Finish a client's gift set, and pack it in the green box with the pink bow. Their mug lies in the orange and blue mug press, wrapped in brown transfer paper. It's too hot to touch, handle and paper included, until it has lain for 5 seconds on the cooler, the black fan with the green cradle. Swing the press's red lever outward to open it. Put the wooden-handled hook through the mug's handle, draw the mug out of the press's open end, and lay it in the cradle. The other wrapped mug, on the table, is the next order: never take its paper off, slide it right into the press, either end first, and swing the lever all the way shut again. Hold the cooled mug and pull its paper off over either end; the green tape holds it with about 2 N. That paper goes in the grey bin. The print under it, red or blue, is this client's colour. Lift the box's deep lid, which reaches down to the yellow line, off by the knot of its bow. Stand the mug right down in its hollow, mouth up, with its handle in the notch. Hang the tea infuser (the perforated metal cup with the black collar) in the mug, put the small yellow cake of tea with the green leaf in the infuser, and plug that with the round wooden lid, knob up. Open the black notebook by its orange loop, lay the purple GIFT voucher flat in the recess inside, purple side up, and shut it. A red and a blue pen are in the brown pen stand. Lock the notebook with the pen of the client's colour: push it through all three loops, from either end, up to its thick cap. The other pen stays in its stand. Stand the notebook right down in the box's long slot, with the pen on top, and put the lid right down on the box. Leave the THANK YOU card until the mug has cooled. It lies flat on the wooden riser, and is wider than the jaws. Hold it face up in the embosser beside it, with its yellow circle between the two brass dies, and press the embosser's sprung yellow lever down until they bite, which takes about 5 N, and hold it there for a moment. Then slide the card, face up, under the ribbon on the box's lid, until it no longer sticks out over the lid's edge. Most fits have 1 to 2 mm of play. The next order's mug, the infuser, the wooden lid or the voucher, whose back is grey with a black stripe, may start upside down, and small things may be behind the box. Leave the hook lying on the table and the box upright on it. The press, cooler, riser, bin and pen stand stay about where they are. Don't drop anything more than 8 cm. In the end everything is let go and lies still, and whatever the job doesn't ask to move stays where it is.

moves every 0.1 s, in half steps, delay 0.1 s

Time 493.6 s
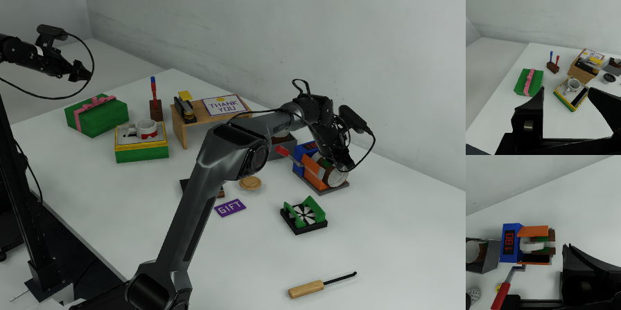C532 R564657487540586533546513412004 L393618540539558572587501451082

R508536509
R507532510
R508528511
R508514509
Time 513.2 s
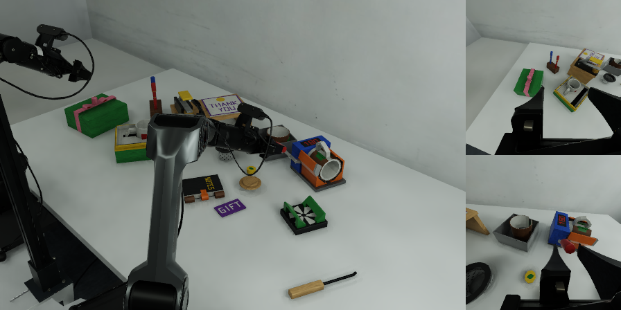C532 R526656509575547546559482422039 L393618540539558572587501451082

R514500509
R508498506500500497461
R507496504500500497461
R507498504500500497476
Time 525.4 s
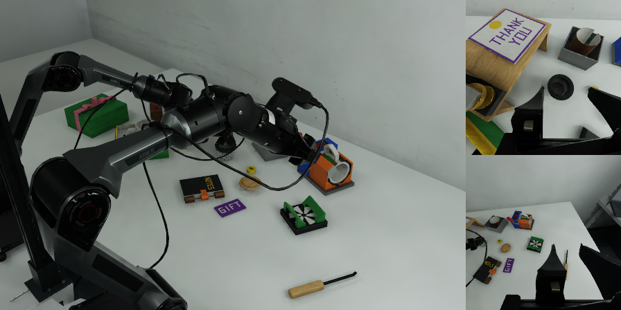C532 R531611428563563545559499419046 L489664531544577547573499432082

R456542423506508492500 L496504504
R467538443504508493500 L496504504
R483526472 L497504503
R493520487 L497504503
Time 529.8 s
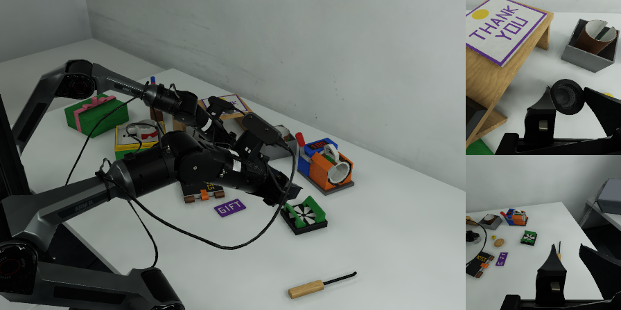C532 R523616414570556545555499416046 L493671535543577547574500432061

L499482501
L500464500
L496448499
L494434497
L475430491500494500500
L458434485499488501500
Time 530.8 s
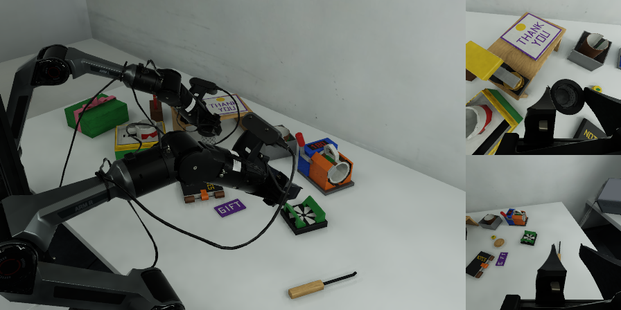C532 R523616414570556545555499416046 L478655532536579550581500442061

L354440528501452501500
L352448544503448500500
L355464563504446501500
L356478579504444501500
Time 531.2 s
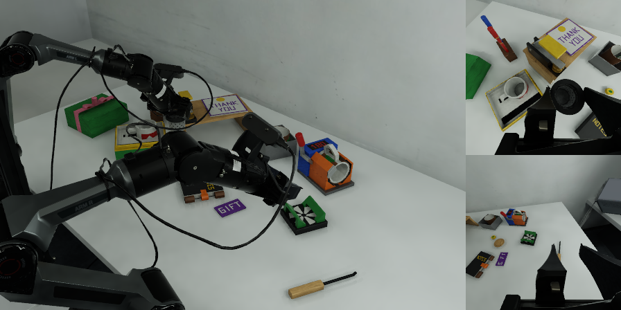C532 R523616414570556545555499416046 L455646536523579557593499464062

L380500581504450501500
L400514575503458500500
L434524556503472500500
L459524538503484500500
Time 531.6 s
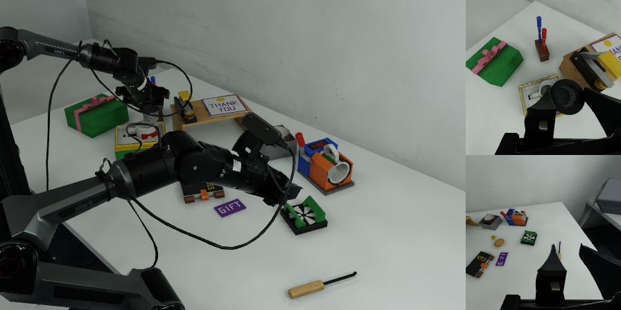C532 R523616414570556545555499416046 L435646548505578562600501491062

L483512522503492500500
L498504510
L503500506
L504500504
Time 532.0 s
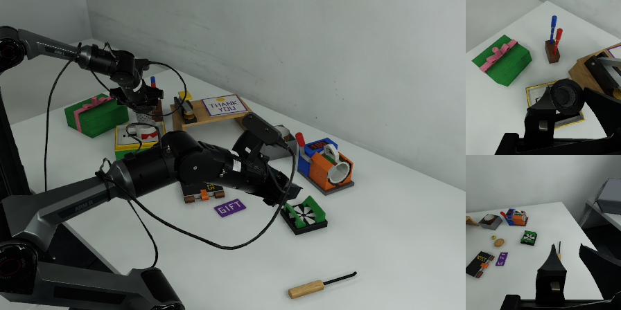C532 R523616414570556545555499416046 L431648551501578563600501497062

L504502504
L504500504
L503500503
hold
hold
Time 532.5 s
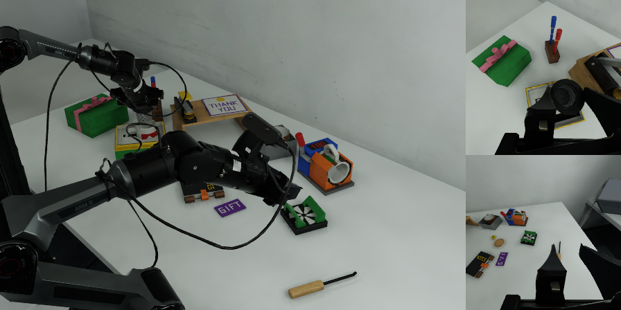C532 R523616414570556545555499416046 L431649552502577563600501496062

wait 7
L501508501
L503516503
L501518501
L499518499
L494518497
L494516497
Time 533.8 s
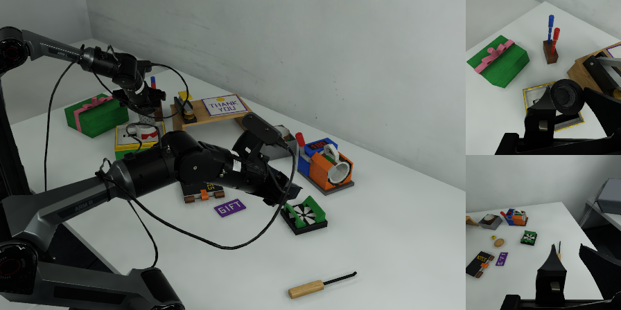C532 R523616414570556545555499416046 L433650552503577564600500496062

L494516497
L494514497
L494524497
L493534499
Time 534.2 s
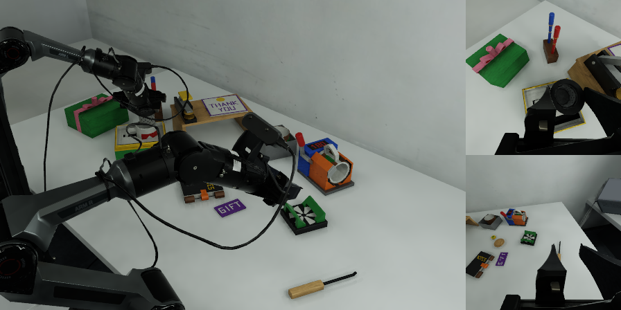C532 R523616414570556545555499416046 L433651552503577564600500496062

L494540497
L494542497
L494540497
L494540497
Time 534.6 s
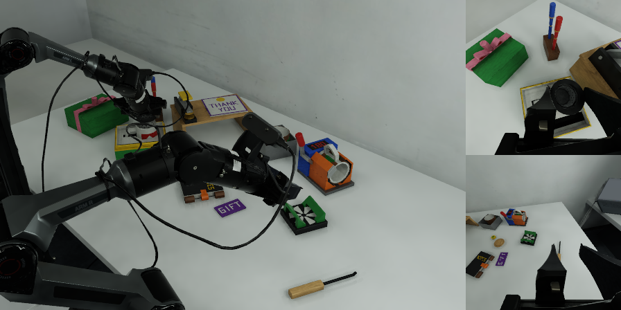C532 R523616414570556545555499416046 L433657552502577564600500496062

L494528497
L494518497
L494508497
L494506497
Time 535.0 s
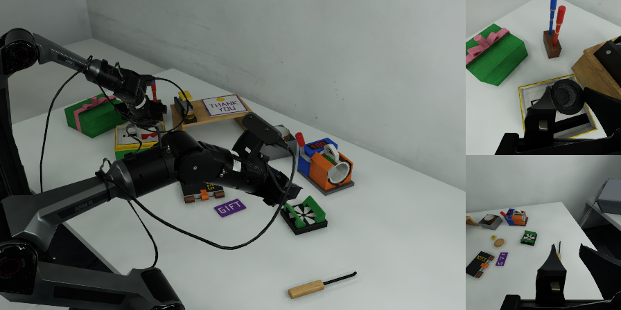C532 R523616414570556545555499416046 L432660552502577564600501496062

L494508497
L494506497
L494506497
L496504499
L496504499
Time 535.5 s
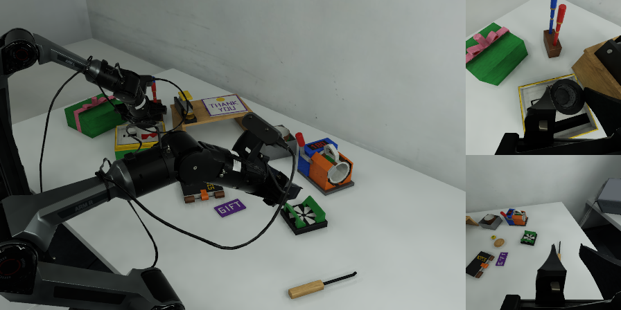C532 R523616414570556545555499416046 L432661552502577564600500496062

L496504499
L496502499
L497502497
L497502497
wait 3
L499502499499500501516
L499502499499500501516
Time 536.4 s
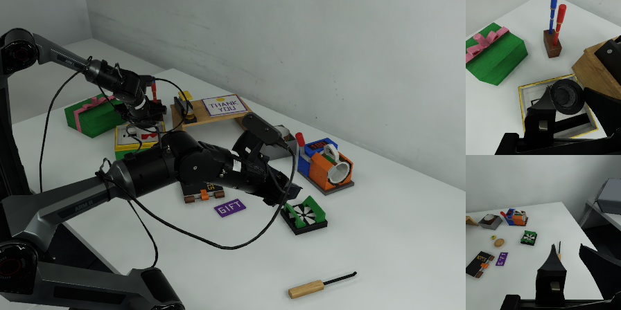C532 R523616414570556545555499416046 L432661552502577564600500496064

L503500500500500500510
L504498501
L504498501
L503498503
L503498503
L502482490
L503468477
L503450469500500500500
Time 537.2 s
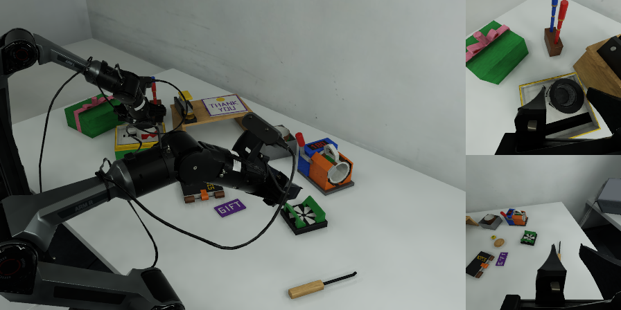C532 R523616414570556545555499416046 L432661551502578563600501496077

L505438462
L526434466496510504500
L547434471493518507500
L587442468486536511495
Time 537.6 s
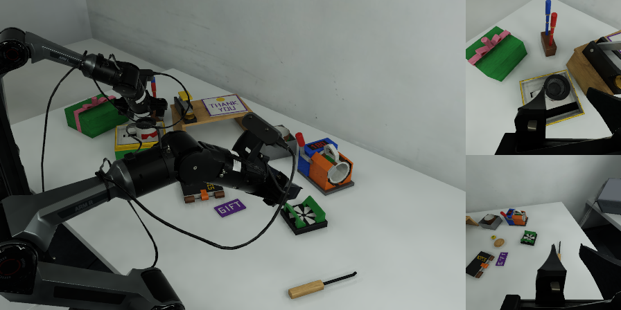C532 R523616414570556545555499416046 L436653546504578562600501493077

L616450462481548515495
L638476452480562517490
L643494444480572517491
L645514437483576511490
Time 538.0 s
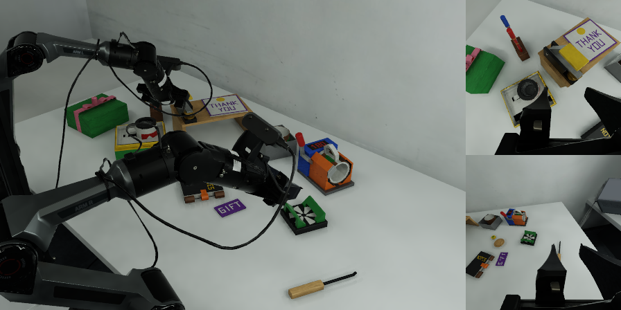C532 R523616414570556545555499416046 L456645541515584552594505466067

L645524431486580508494
L642538425489580503492
L642546422492580500494
L638558421496576493492
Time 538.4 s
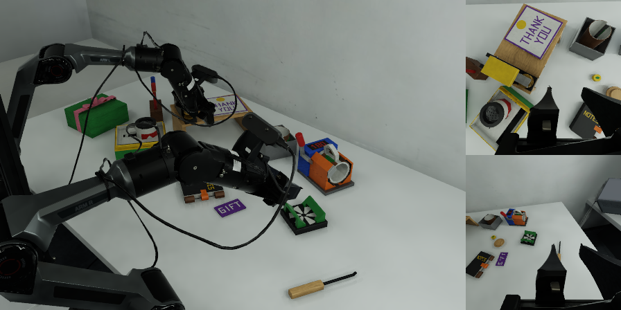C532 R523616414570556545555499416046 L479651531529589535570505429056

L634566420499574490495
L614572428500562489500
L597572436500552486500
L568556456502536487500
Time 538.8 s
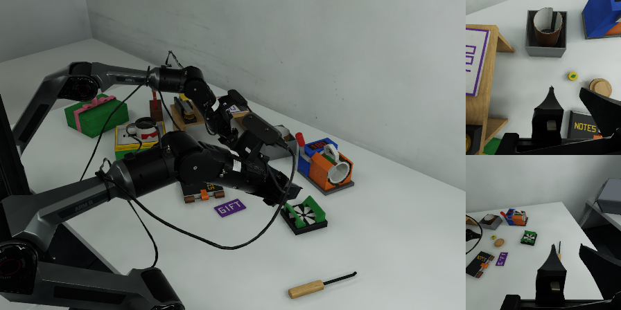C532 R523616414570556545555499416046 L499665520541589519538502407050

L550538471500524489500
L533512485500512492500
L521494490501506493500
L514486495501502493500
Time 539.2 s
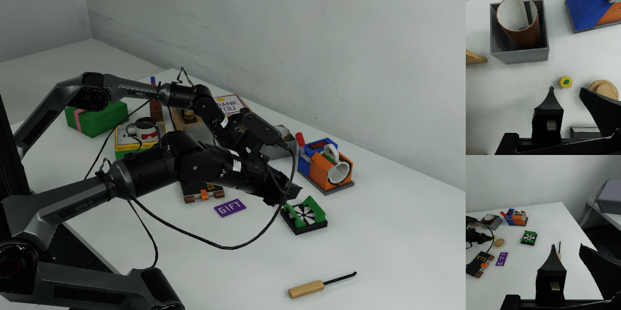C532 R523616414570556545555499416046 L505674516545588513526501403050

L511484494501502493500
L510486493500502494500
L509486494
L506488494
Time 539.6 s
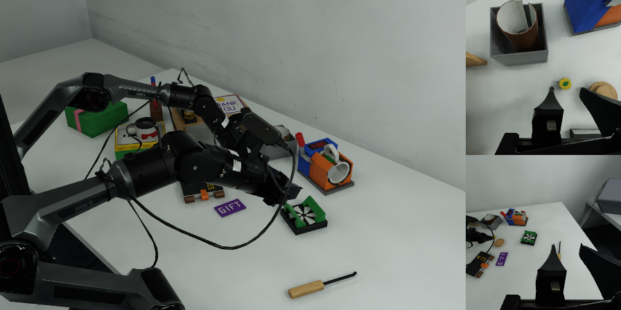C532 R523616414570556545555499416046 L506674516546588513526501403050

L507488496
L506490497
L503492500
L500496500
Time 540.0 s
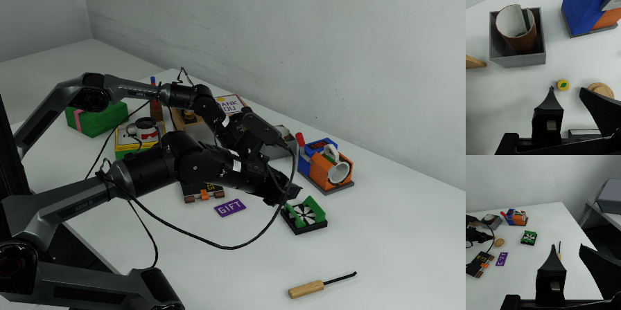C532 R523616414570556545555499416046 L506673515547587513525500403050

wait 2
L507508499
L516520499
L520530500
L518544502
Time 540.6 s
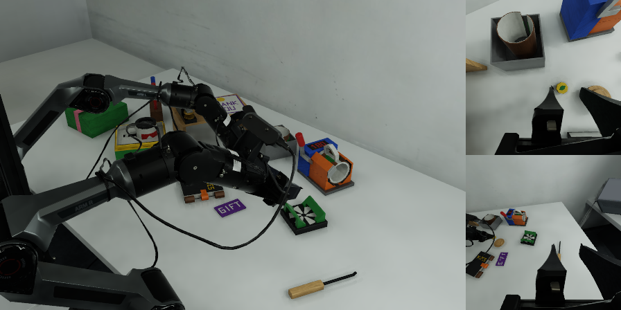C532 R523616414570556545555499416046 L509672515549586513525500403050

L513546502
L510540502
L504528501
L500520500
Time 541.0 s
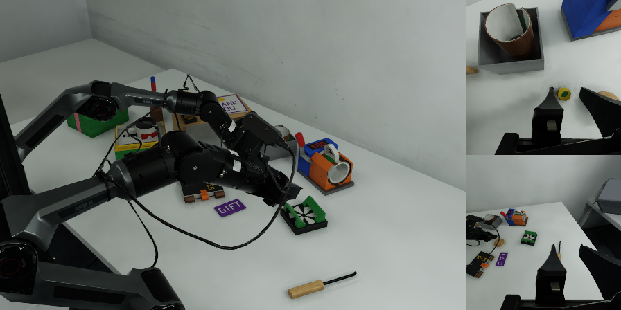C532 R523616414570556545555499416046 L511677515549586513525500403050

L497516500
L497516500
L496516499
L496516499
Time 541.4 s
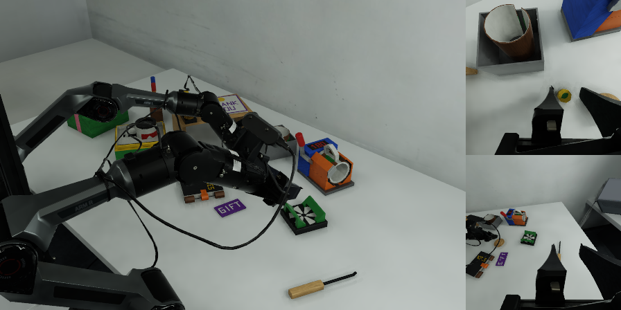C532 R523616414570556545555499416046 L512677515549586513525500403050

L496514499500500503495
L496510499500500503495
L496506499500500503492
L497504500500500503492
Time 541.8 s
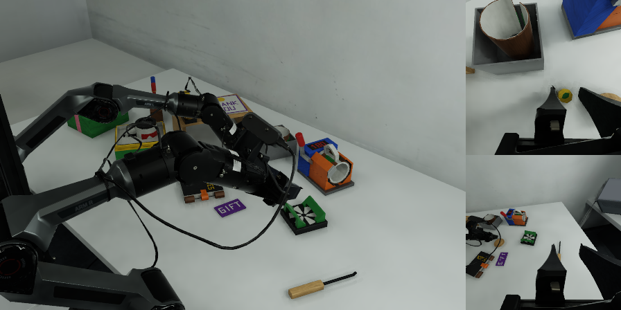C532 R523616414570556545555499416046 L512678515549586513525500403044

L497504500501500501492
L497502500500500500492
L499498501500500500492
L501498501500500500492
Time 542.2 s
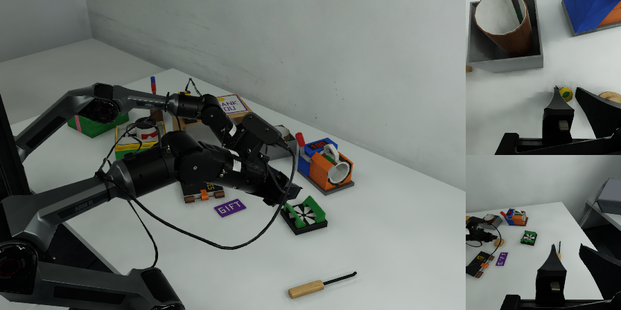C532 R523616414570556545555499416046 L511679515547587512525500403032

L503494503501500499492
L501494501501500499492
L501498501501500499492
L501498501500500500495
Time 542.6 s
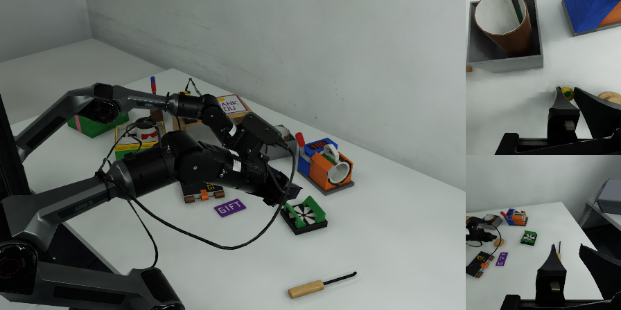C532 R523616414570556545555499416046 L511679515548587512525500403025

L500498500500500500495
L501498501500500500506
hold
hold
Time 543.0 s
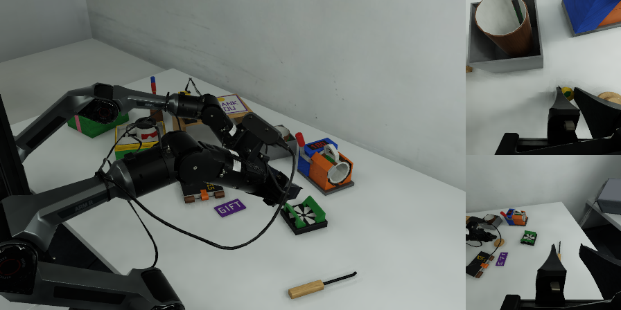C532 R523616414570556545555499416046 L511679515548587512525500403025

hold
hold
hold
L497484500
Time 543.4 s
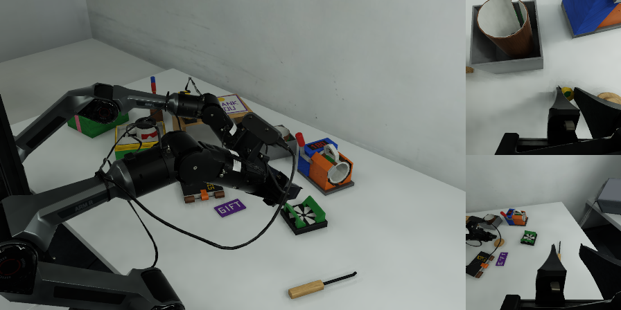C532 R523616414570556545555499416046 L511679515548587512525500403025

L497466500
L497454500
L497444500
L484456501497496500500
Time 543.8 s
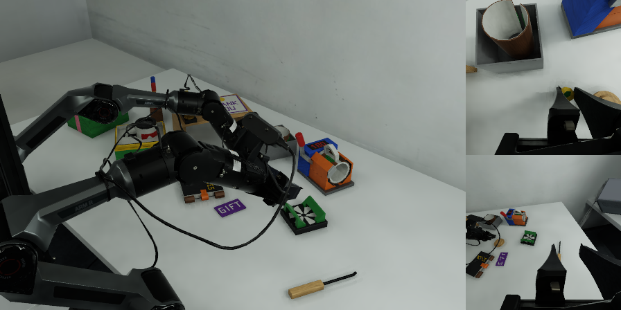C532 R523616414570556545555499416046 L511676515546588512525500403025

L472470505494494503500
L442486515489486508500
L416498523484480513500
L388490543483468511500
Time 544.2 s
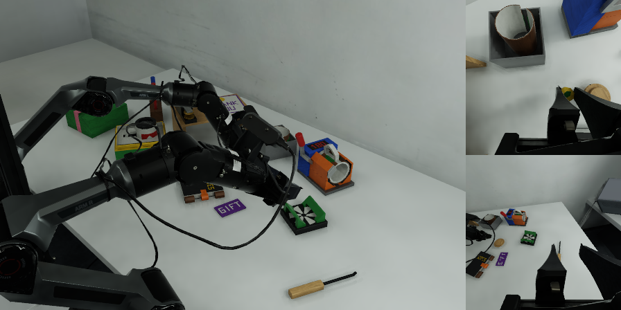C532 R523616414570556545555499416046 L505672515543590511527499404025

L372474555484460507500
L368456562489454500500
L368446565492452494500
L368442565496452493500
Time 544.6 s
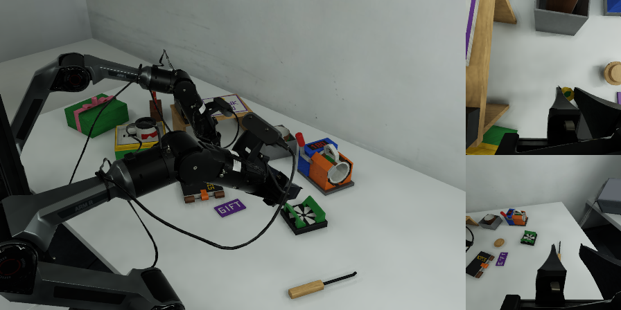C532 R523616414570556545555499416046 L483668523534593512548494412025

L365440565501452493500
L363442566507448493500
L363444566510446493500
L365448571514442495500
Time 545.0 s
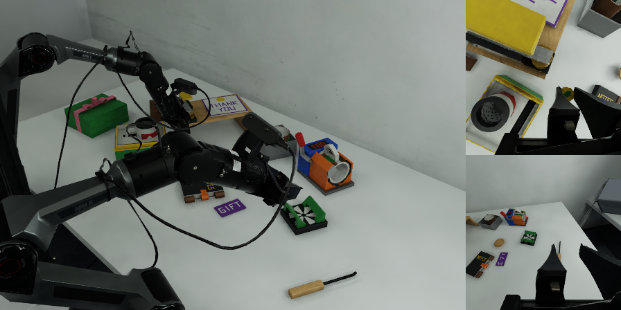C532 R523616414570556545555499416046 L460659533531593521570493429025

L366454575517438495500
L386468575520440497500
L404482571521444502500
L437500553517458503500
